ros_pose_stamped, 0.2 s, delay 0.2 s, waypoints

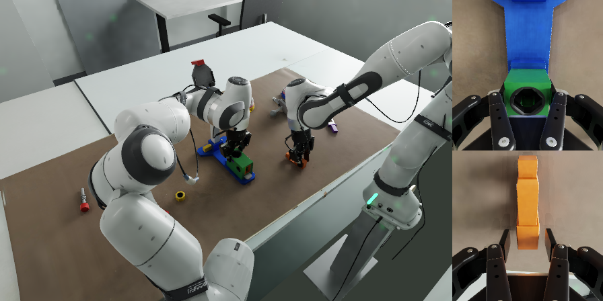R 263 -197 31, -30 -3 -95, 11 -99 0, 46. L 427 34 69, 1 1 -100, 1 -100 -1, 55. Camera -175 522 868, 57 -42 -70, -59 -81 0
right_pose: {position: {x: 0.2628, y: -0.1970, z: 0.0306}, orientation: {x: 0.987, y: 0.057, z: -0.153, w: 0.008}}
right_gripper: {position: 0.0456}
left_pose: {position: {x: 0.4271, y: 0.0343, z: 0.0687}, orientation: {x: -1.000, y: -0.007, z: -0.005, w: 0.006}}
left_gripper: {position: 0.0551}

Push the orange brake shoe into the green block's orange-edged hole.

right_pose: {position: {x: 0.2635, y: -0.1971, z: 0.0313}, orientation: {x: 0.987, y: 0.059, z: -0.150, w: 0.011}}
right_gripper: {position: 0.0057}
left_pose: {position: {x: 0.4273, y: 0.0340, z: 0.0687}, orientation: {x: -1.000, y: -0.010, z: -0.006, w: 0.005}}
left_gripper: {position: 0.0152}
